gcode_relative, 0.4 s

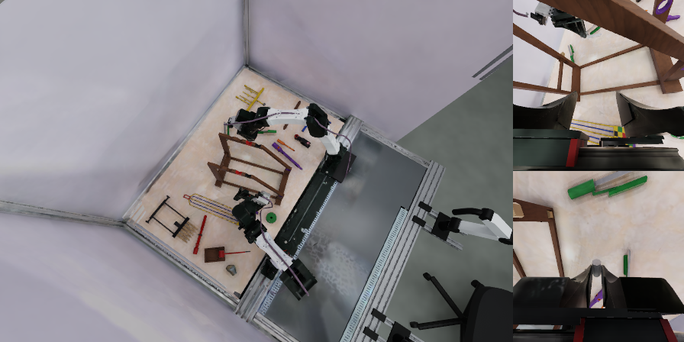R 449 -139 74, 34 18 -92, 33 -94 -7, 17. L 278 120 143, 38 -85 -36, -86 -18 -47, 80. Camera 128 300 1298, 15 -24 -96, -84 -54 1

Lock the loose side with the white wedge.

T1 G91 G1 X11.9 Y14.1 Z28.8 A5.9 B-14.4 C0.7 S0.0
T2 G91 G1 X0.0 Y0.0 Z0.0 A0.0 B0.0 C0.0 S79.7
